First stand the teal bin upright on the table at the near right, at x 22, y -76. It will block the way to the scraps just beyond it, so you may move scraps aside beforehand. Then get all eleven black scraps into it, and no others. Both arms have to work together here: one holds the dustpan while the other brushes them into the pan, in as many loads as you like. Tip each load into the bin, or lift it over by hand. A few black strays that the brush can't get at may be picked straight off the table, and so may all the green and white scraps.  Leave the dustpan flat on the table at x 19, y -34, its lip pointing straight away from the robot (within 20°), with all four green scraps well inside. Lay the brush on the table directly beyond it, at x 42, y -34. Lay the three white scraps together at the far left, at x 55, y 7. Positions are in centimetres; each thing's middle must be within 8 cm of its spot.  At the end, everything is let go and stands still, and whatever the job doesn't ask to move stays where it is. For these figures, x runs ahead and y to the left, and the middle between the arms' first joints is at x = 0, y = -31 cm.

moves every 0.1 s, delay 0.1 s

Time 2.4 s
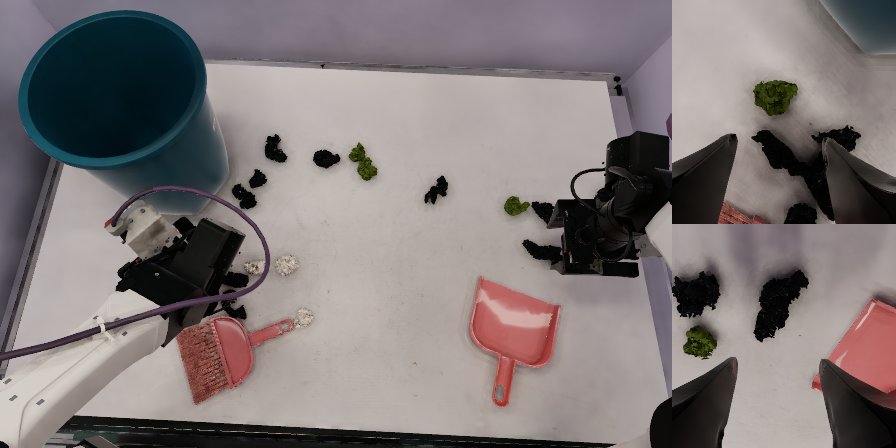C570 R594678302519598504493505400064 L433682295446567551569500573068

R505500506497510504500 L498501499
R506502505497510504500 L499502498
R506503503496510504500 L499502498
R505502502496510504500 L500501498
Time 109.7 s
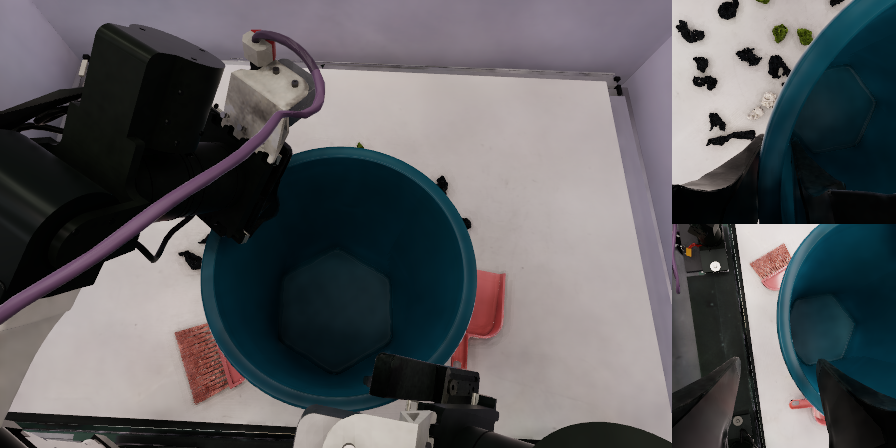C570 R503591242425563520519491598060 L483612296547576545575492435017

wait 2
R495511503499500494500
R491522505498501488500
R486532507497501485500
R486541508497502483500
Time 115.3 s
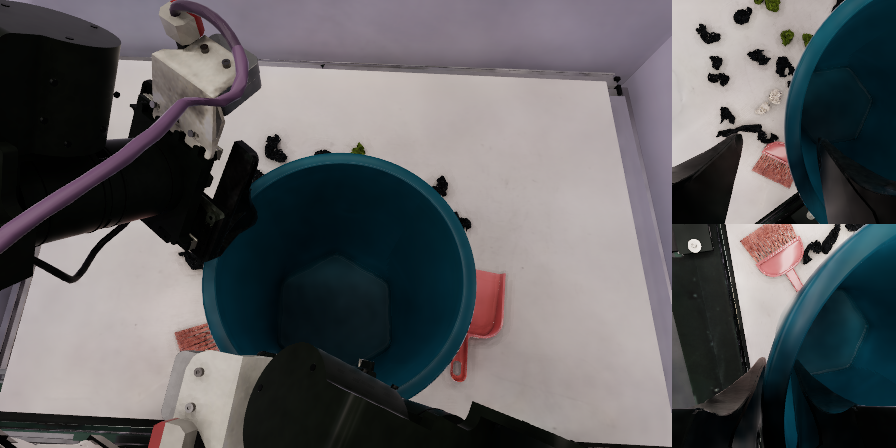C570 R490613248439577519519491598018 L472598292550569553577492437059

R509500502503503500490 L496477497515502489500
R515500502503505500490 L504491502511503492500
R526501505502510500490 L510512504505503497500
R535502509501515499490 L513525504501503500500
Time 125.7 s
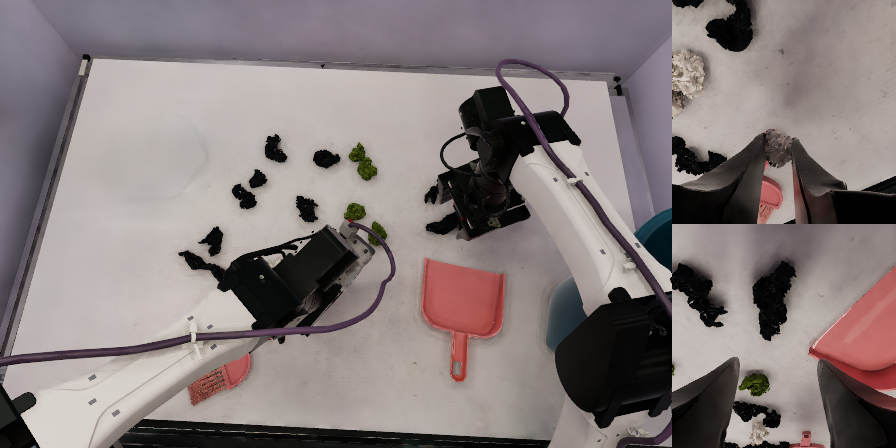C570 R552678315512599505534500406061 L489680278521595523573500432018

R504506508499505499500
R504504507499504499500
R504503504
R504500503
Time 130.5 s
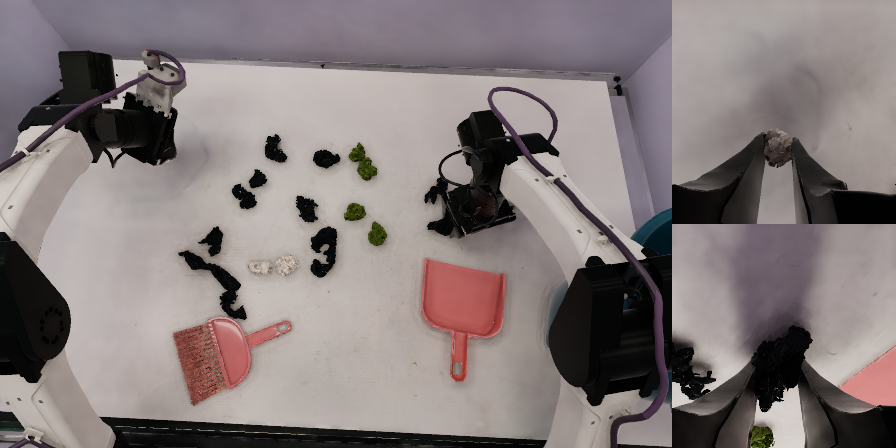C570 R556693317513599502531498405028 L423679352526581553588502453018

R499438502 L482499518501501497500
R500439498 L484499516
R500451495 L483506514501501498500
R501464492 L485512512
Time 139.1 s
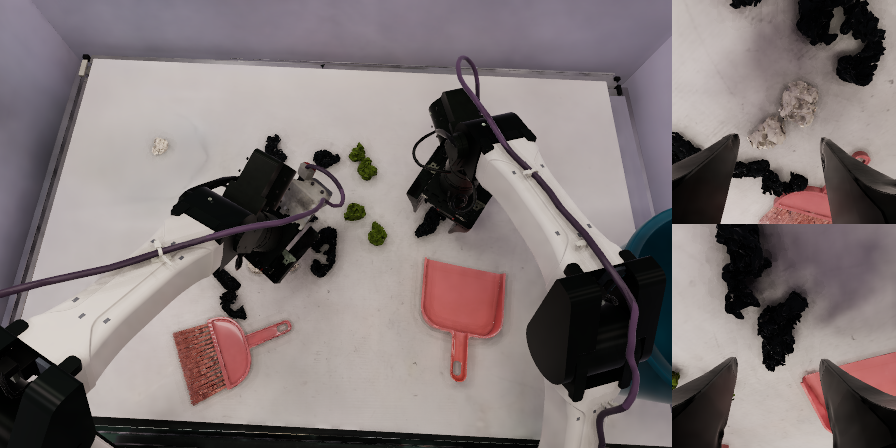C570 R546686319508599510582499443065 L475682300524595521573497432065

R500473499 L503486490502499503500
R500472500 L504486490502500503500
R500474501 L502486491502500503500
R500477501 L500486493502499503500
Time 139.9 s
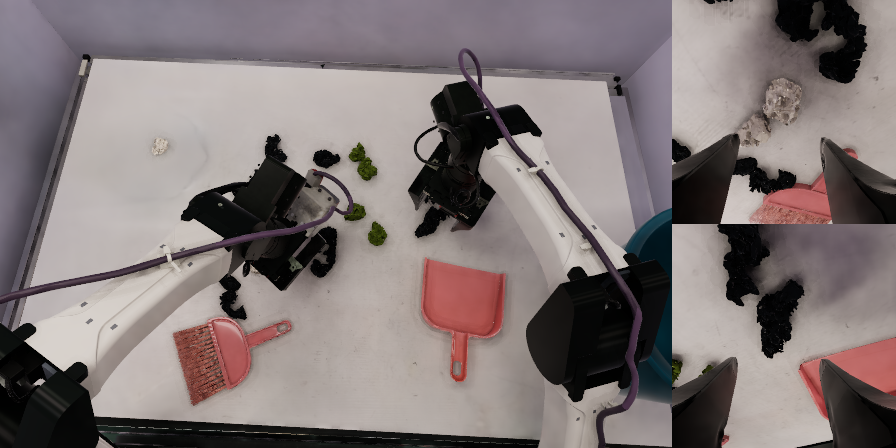C570 R546683319508599509582498443065 L477682297523595520573497432065

R499483502503500501500 L498486497503500502500
R500485501 L499490498
R500488501 L499495500
R500490500
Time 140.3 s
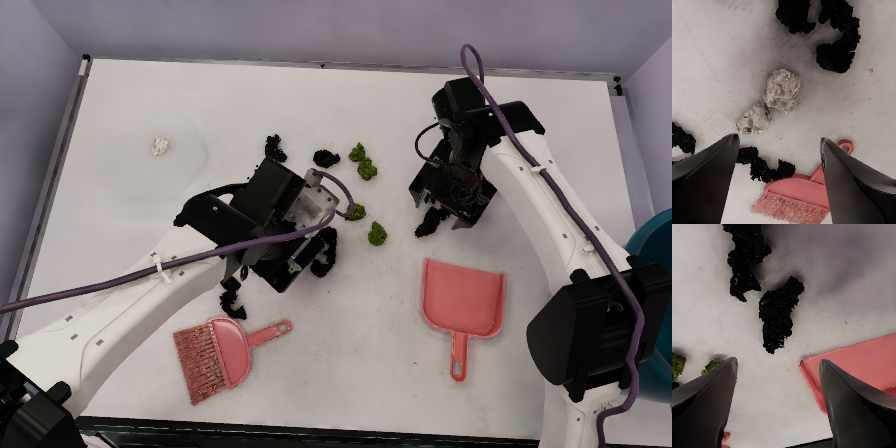C570 R546680319508599510582499443065 L476678296521595523573500432065

R500494501 L500501501
L501501502
R500502500 L501501502
R500503500 L502501502
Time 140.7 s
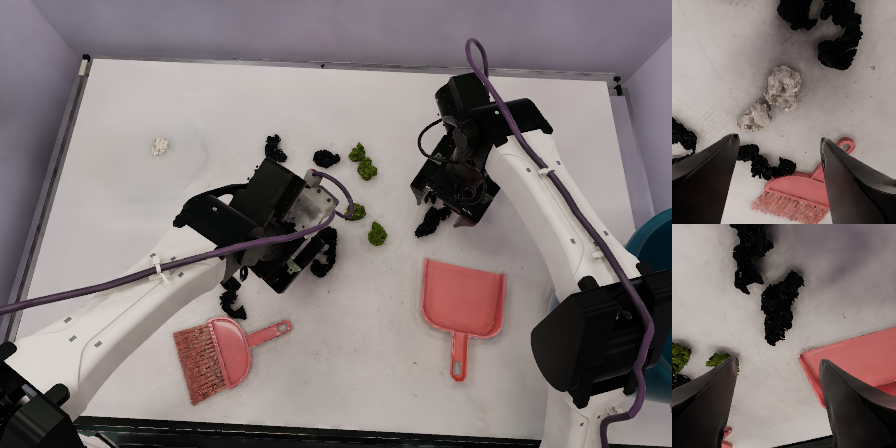C570 R546678319508599511582500443065 L476678296521595523573500432065

R500503500 L502501502
R500503500 L502501502
R500503500 L501501502
R500503499 L501501502
R500503499 L501502501
R500503500 L501502501
R500503500 L500502501
R500503500 L500502501
R502496486502498494495 L503514504
R504490473504496488495 L505525507
R506490461508495484492 L507532508
R507486462513495482494 L506535507
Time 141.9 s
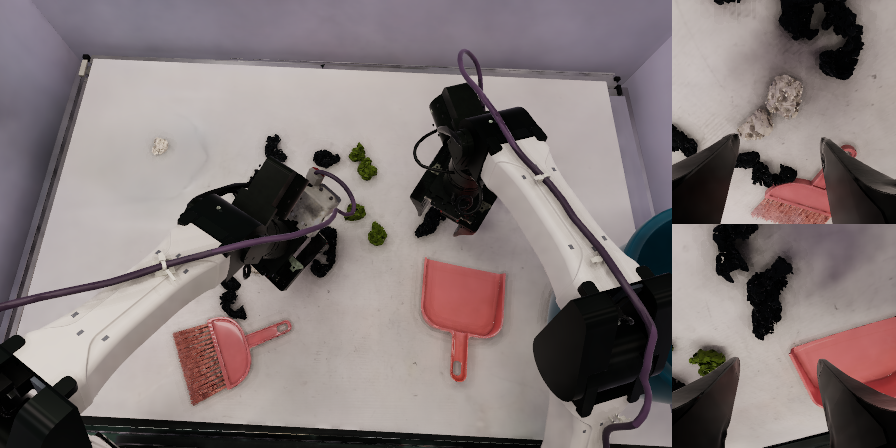C570 R545678310514599509585493447059 L477682298521595523573500432065

R510488469518495482500 L504531504
R513492474520497482500 L503527501
R514498475522497482500 L503523500
R513499475523498483500 L502521499
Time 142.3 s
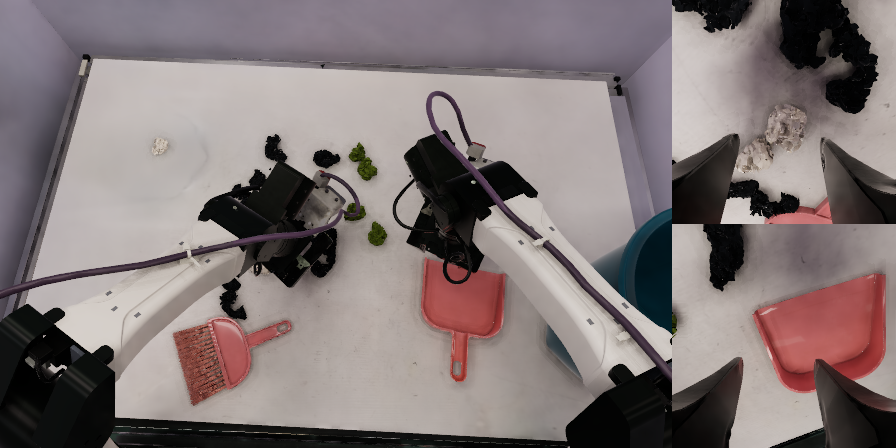C570 R546675295527594522588485455055 L479688301522595524573500432065

R512497476526497485500 L501517497499500500495
R511495478528497488500 L499514495498499501495
R511494478530497490500 L498511493498499501492
R511494478531496491500 L497510493498499501492
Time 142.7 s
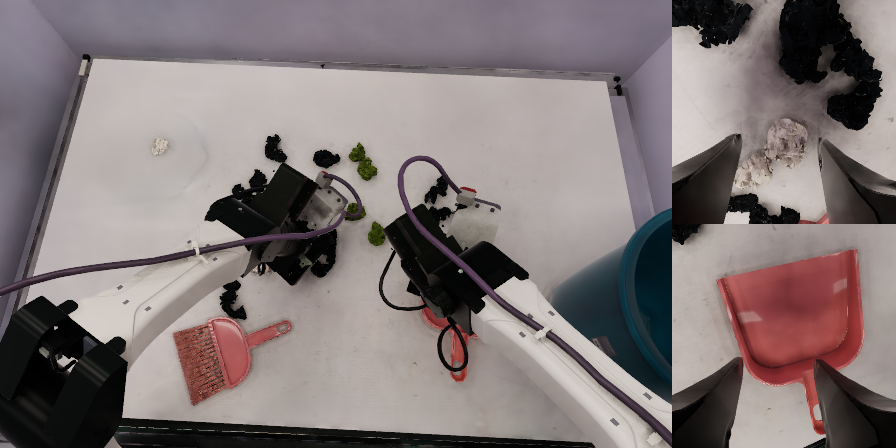C570 R547675282535584541590481462055 L480690301522594524573501432059

R510494478531496493500 L497510493498500501492
R509494478531496495500 L497510493497500501492
R509493479532496498500 L497508493497500501492
R509493478532495500500 L499505496498500501492
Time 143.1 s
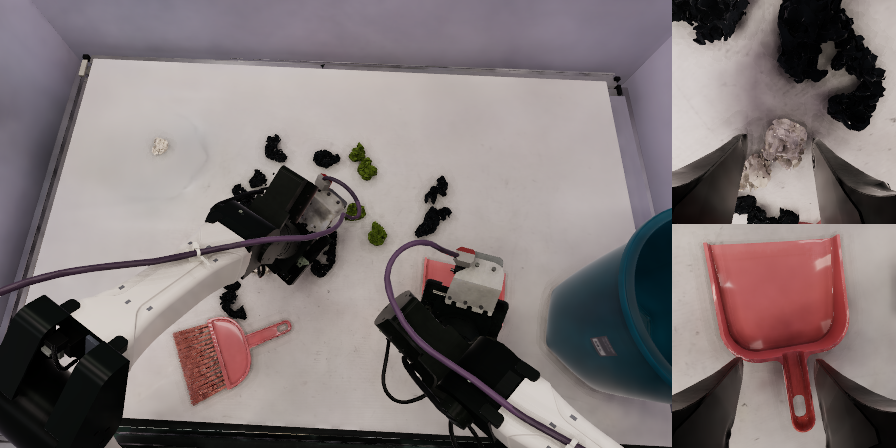C570 R548675270533570563594484469055 L480692301522595524573500432047

R509492477531495502500 L499503497499500501492
R509491477531495503500 L499502498500500500492
R510491477530495504500 L499501499500500500492
R513493476529496504500 L499500500500500500492
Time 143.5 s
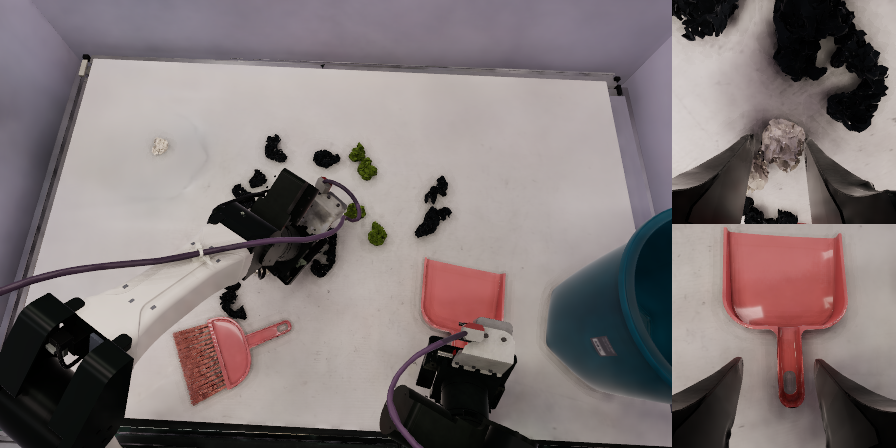C570 R547674259519553582598495481055 L480693300522595522573500432036

R516494487522500502500 L499500500500500500492
R517493498517504501500 L499500501500500500492
R517493507512506500500 L498500501500500501492
R515495508510505498500 L498500501500500501492
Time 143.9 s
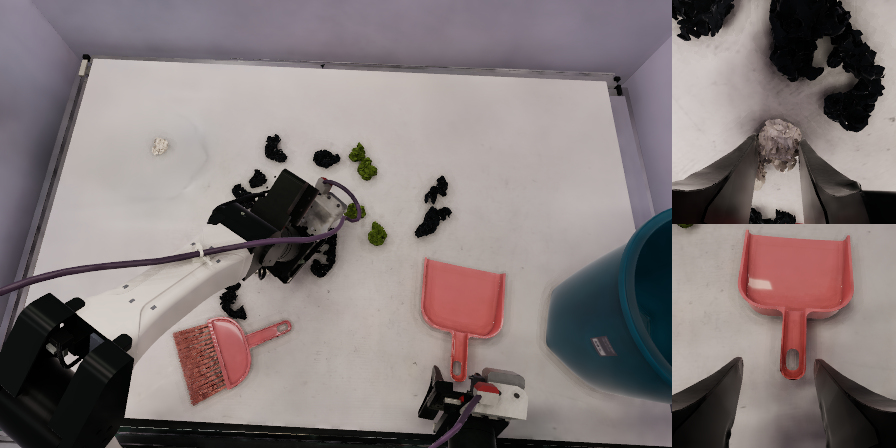C570 R547673254514543589599503483055 L480693299522595522573499432027

R513497508508504496500 L498489501500500501492
R512497507508503496500 L498481501500500501492
R509497506506502496500 L498475500500500501495
R506498504505502497500 L500475502501500500495
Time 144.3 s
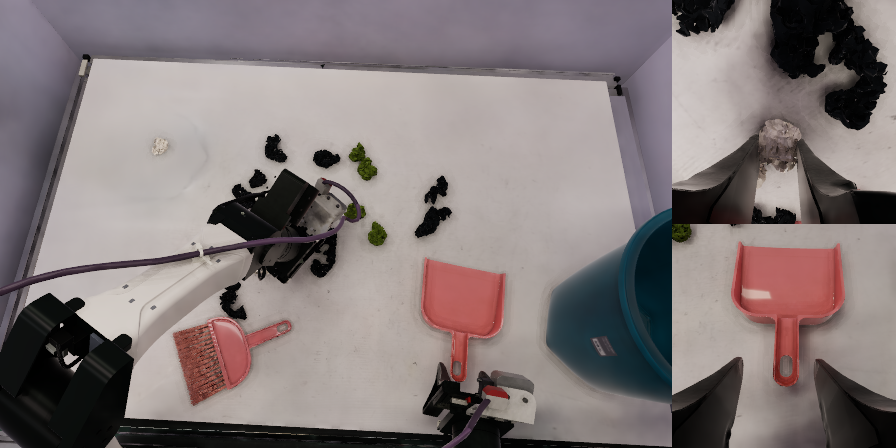C570 R549673255516539591598502482055 L479692299520596521573499432026

R503498503503501498500 L502471503502500499506
R502499502 L502470503503500498500
L503467504503500498500
L504466505503500497500
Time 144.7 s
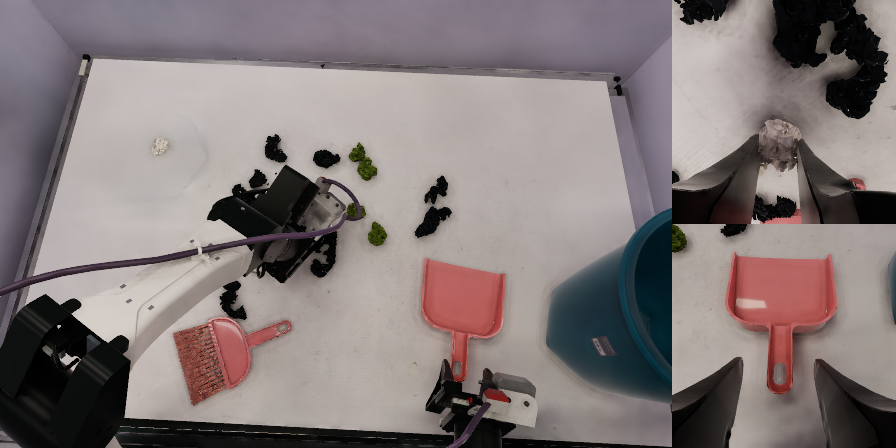C570 R550672256518536592598501481055 L478691298518596519574500432026

L504465505504500497500
L504466505504500497500
L503466503504500497500
L504468504504500497500
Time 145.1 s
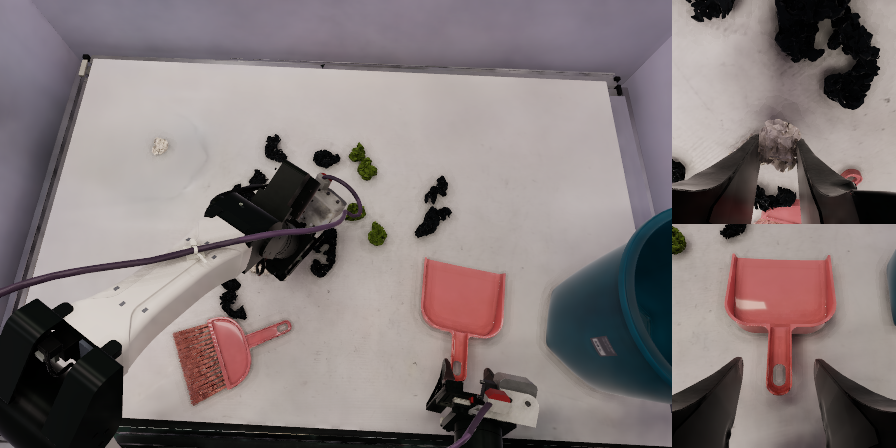C570 R550672256518536592598501480055 L478687299518596519574500432026

L504471504504500496500
L504473504504501496500
L504475504504501496500
L504476504504500497500
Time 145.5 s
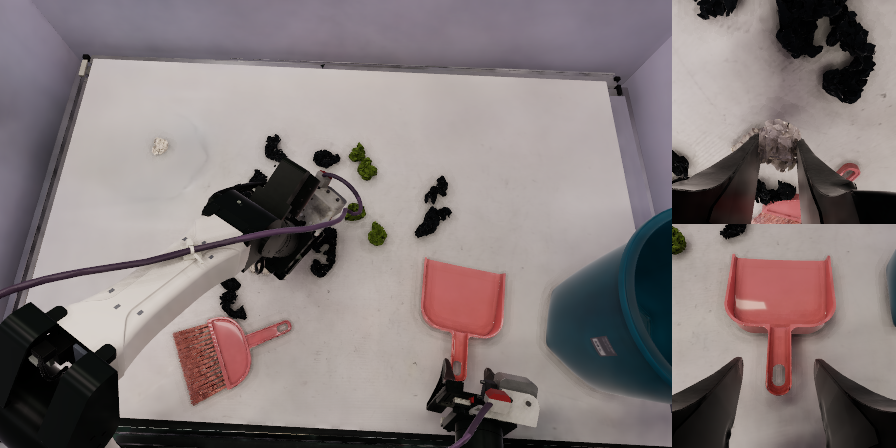C570 R550672256518536592598501481055 L478686299518596519574500432026

L504476505504500497500
L504478505504500497500
L503485503503500497500
L501495500
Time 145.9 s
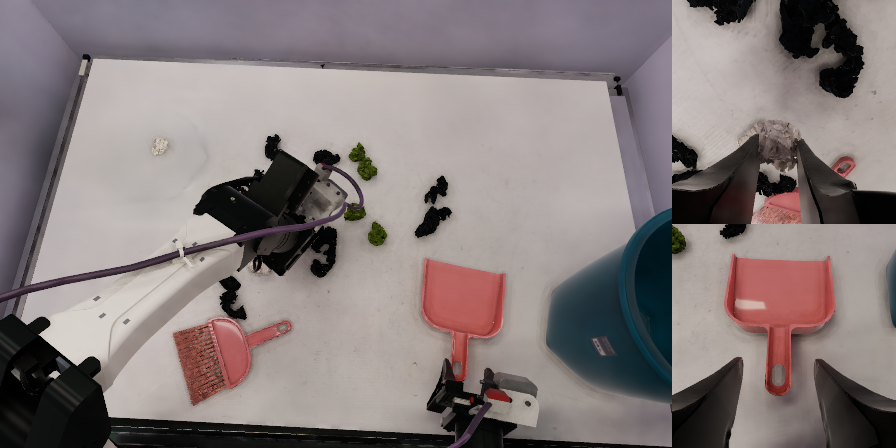C570 R550672256518536592598500481055 L479679300521595524574501432026

L499503498
L499506498
L500506499
L500505499
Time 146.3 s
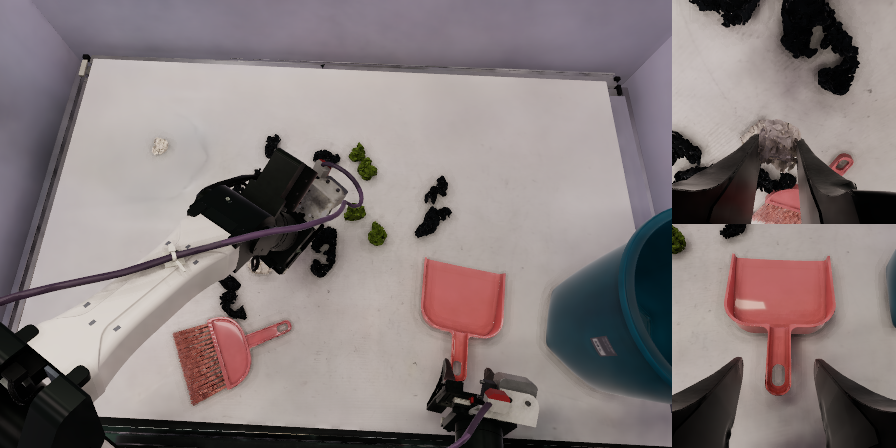C570 R550672256518536592598500481055 L479679300521595524574501432025

L500505499
L500505499
L500505499
L500505499
L500505499
R501512507499500500495 L487505507499499501504
R503522516500501500495 L475504515500498500500
R502529519 L465503521501497500500
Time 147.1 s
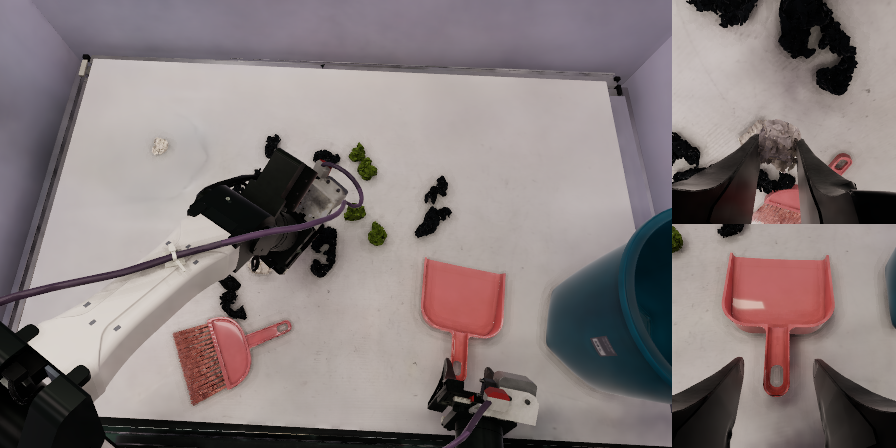C570 R553675257521536591598498478051 L478679301522595524574500433025

R493527518 L458502526502497500500
R484521514501496504500 L460502526503498500500
R482519510501496504500 L463502525503500499500
R484512506501496504500 L465502526504500499500
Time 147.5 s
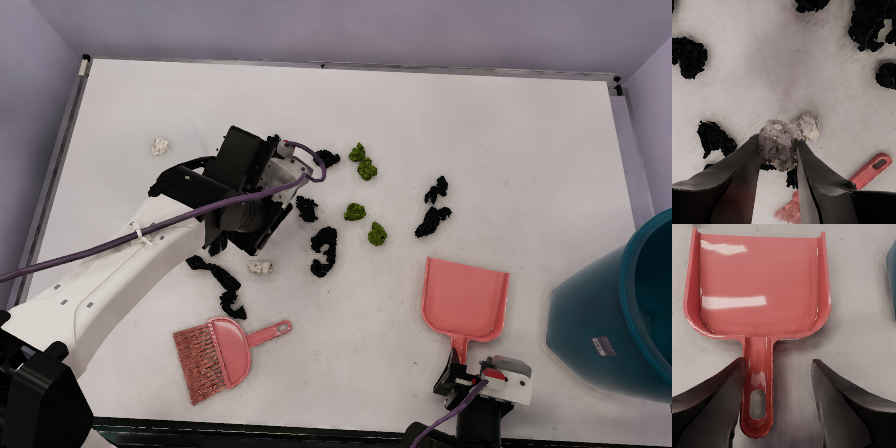C570 R555684261522536591597497477051 L465679309520594526578500438025

R487506504501497503500 L465502528504500499500
R490502502500498503500 L465500530504500499500
R493500502 L465498532505500498500
R495500501500499502460 L466495534506500498500
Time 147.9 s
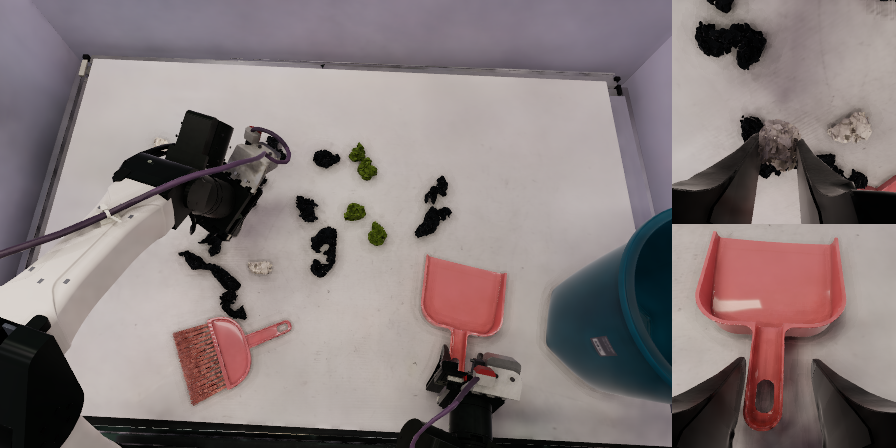C570 R553686262520536591598499479051 L453681316520594527581500441025

R495500501500499502460 L465494533506500498500
R496500501500499501462 L465494533506500498500
R498500501500500501475 L465494532506500498500
R499500500500500500475 L465495531505500498500
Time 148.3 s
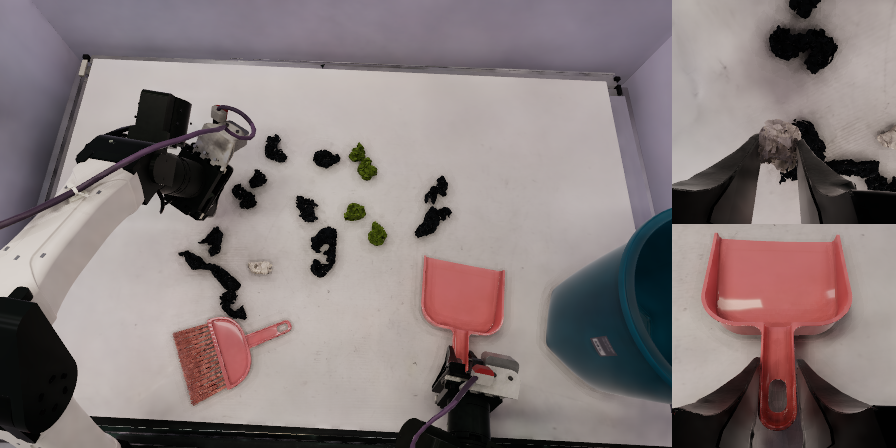C570 R552685262519536591598500480026 L442680325521593531583500445025

R499500500500500500475 L465495530505500499500
L464495529504500499500
L464496527503500499500
L464496526503499498500
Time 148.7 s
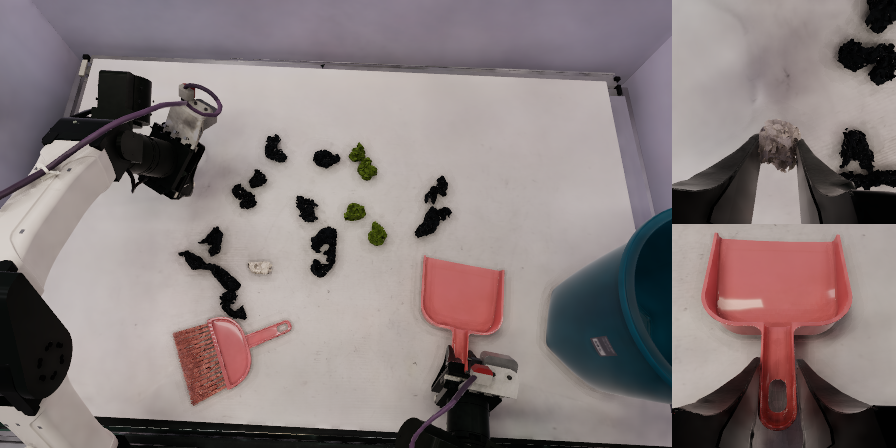C570 R552686262519536591598499480026 L431679334521591536585501448025

L463497525503499498500
R500488500 L464497524502499498500
R500476500 L464497524502499499500
R500465500 L465498523502500499500
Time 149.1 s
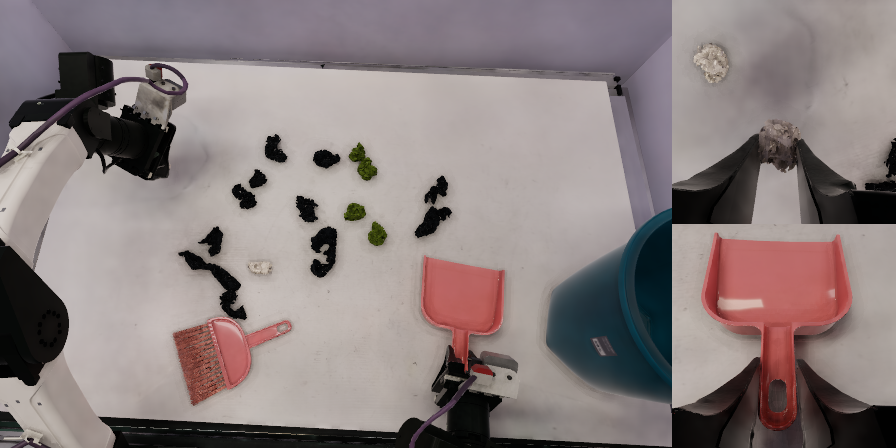C570 R552685262519537591598499480026 L419679343521590539588501452025

R499457501 L466500520502500498500
R502469500 L472507516
R506483499499501496490 L477513513501500498500
R507494498499501496490 L487520508
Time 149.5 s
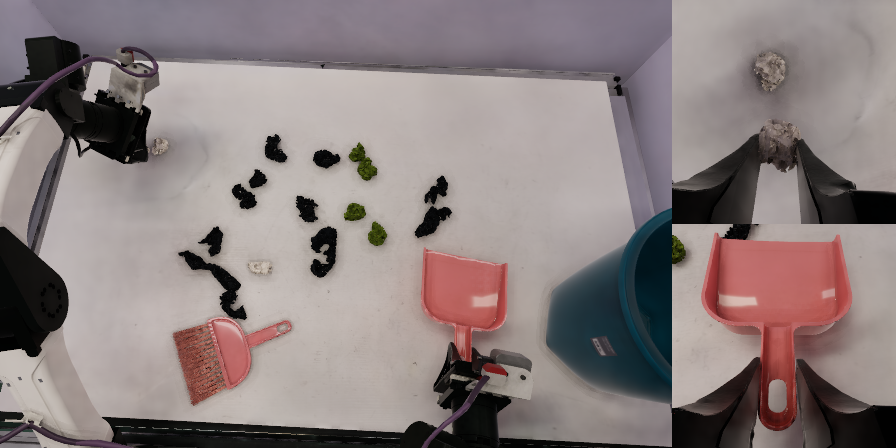C570 R550675262517536592598502481026 L409681350521589542589501454025

R504495499 L494524506
R501494501 L497522507502502500500
R499493501 L498522507503502500500
R498493502 L498517505502502500500
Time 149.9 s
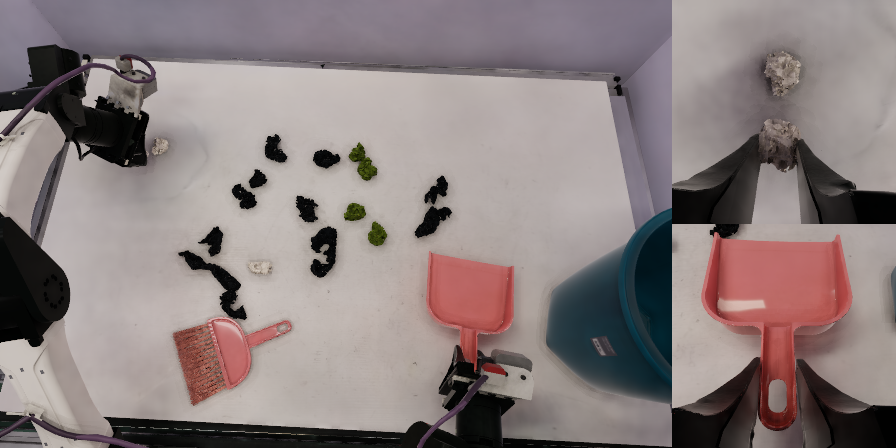C570 R552676262519537591598498481026 L408687350521589540589500454025

R498493502 L498512505
R499495501 L498506505502502500531
R500497501 L499503505502502500531
L499503504502502500524
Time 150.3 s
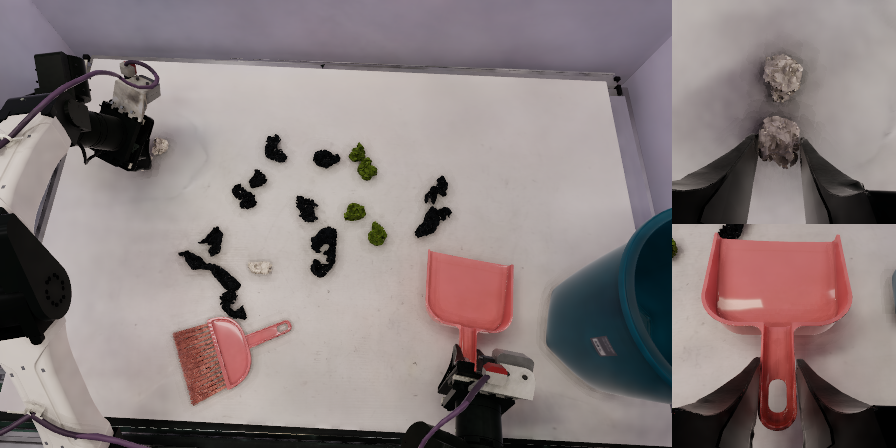C570 R551674262518537591598500480026 L408689350521589540589500454054

L499503504
L499503503
L499503501
L499503500
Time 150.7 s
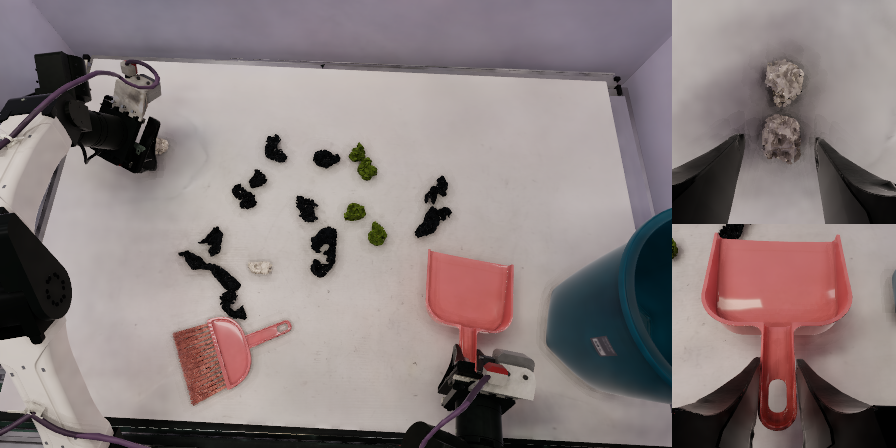C570 R551674262518537591598500480026 L408689352522588542588501453055

L498492497
L498482496
L498477495
L498471495500499500510
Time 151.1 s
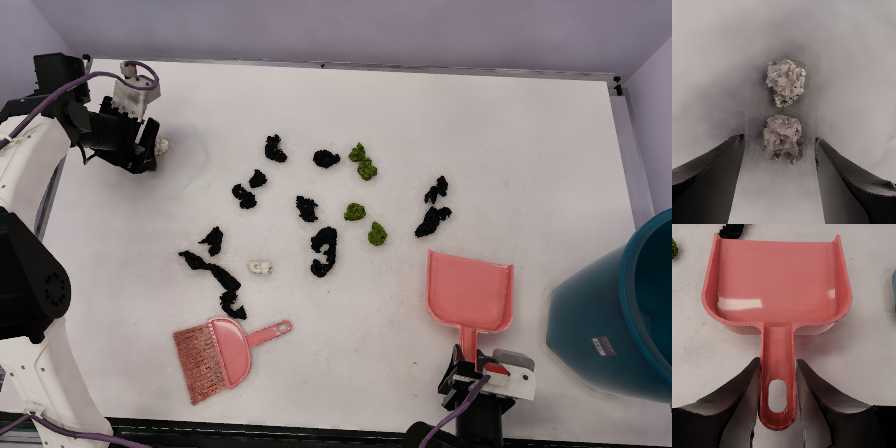C570 R551674262518537591598500480026 L407690351522589541588500452055

L499468497501499500510
L500466498502500500507
L500466498
L500465499
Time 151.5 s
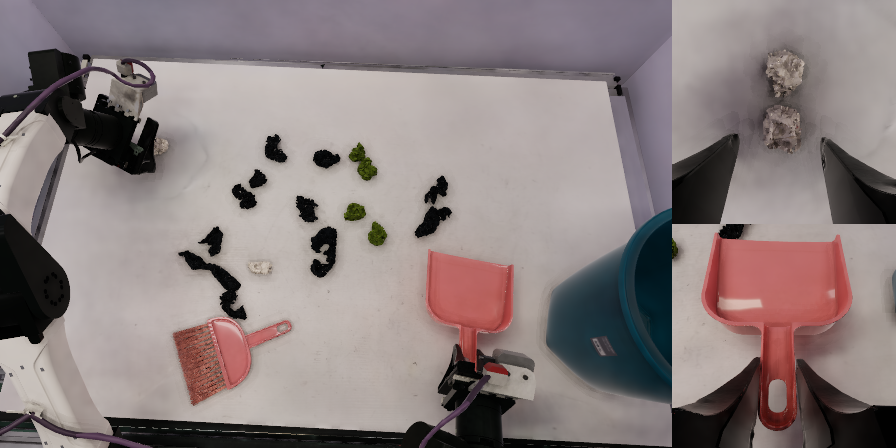C570 R551674262518537591598500480026 L407687350523589539588499453065

L499465499
L499463499503499501500
L499462499503499501500
L499465499503499501500
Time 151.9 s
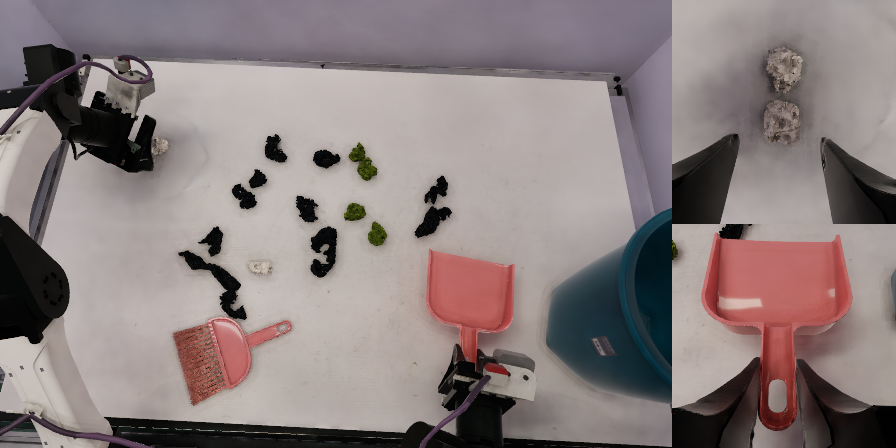C570 R551674262519537591598500480026 L407685350523589539588498452065

L500468499503499501500
L500471499503499501500
L499472499503499501500
L499472500504499501500
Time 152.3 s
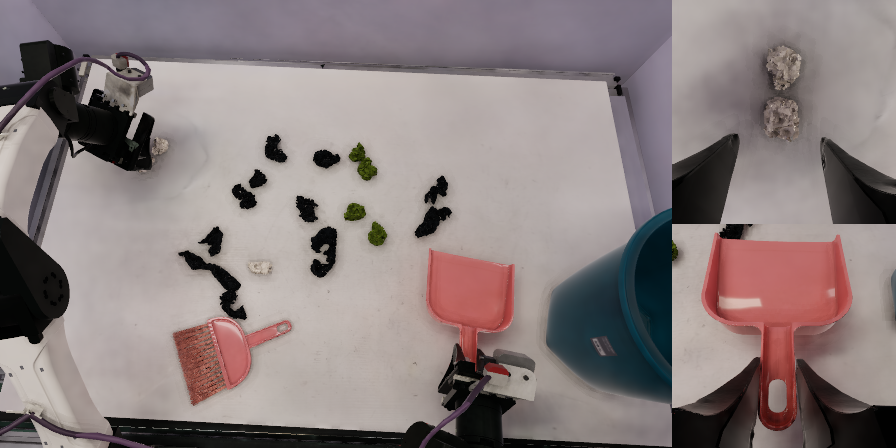C570 R551674262519536591598500480026 L407684349523590538588498452065

L499472501504499501500
L499473501504499501500
L499475502504499501500
L499482501503499501500
